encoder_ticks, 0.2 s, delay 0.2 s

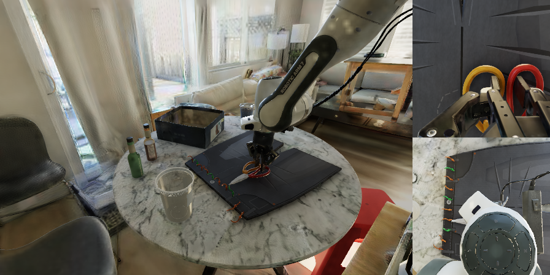R joints -20 19 14 -135 -10 155 -90, 513 -43 44, 2 0 -100, -100 -1 -2, 26. Camera 112 516 515, 72 -53 -45, -61 -79 -3
1820,2268,2207,511,1940,3810,1028,26

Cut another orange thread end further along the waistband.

1839,2313,2194,555,1925,3797,1052,39
